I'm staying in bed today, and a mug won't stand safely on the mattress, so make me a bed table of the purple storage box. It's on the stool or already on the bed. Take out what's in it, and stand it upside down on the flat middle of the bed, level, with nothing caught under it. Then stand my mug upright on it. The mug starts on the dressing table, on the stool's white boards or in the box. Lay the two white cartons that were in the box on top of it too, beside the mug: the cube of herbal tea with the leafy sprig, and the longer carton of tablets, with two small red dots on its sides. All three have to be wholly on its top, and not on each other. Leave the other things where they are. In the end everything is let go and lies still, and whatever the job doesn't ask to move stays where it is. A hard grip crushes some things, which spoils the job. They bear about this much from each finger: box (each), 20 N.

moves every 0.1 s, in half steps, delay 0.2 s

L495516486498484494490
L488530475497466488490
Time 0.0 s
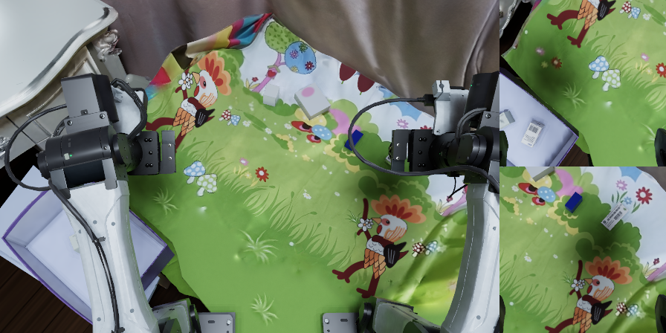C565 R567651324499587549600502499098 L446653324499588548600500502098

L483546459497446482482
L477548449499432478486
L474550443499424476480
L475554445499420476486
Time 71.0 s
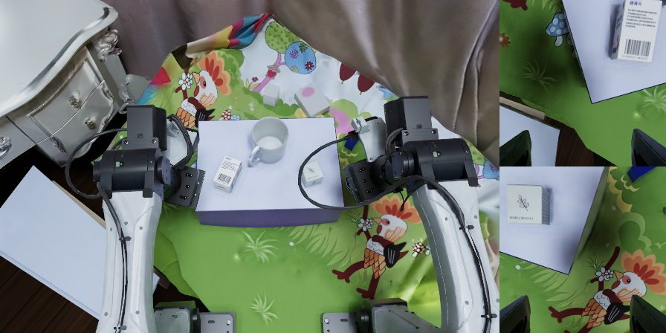C565 R548674320488594531594501534066 L460675317509595531597500475067

hold
hold
hold
hold
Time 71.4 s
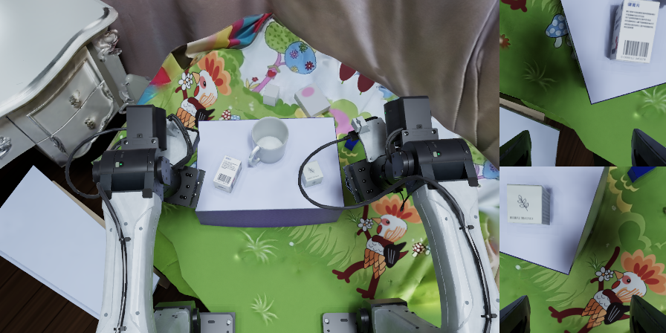C565 R548674320488594531594501534066 L460674317509594532597499474067

hold
hold
hold
hold
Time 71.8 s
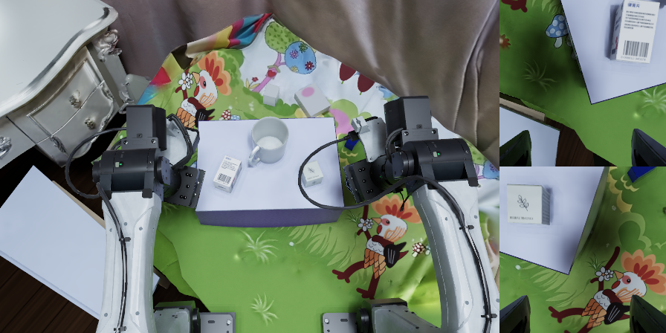C565 R548674320488594531594501534066 L460674317509594532597499474067

hold
hold
hold
hold
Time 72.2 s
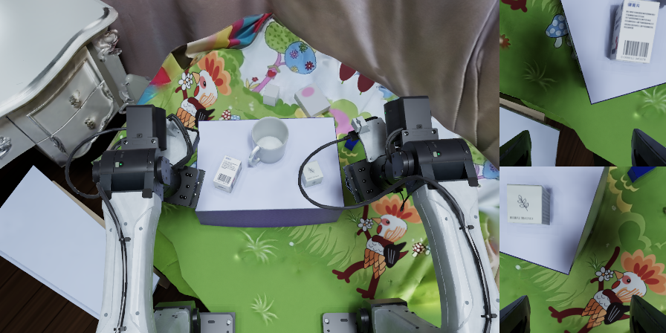C565 R548674320488594531594501534066 L460674317509594532597499474067

done
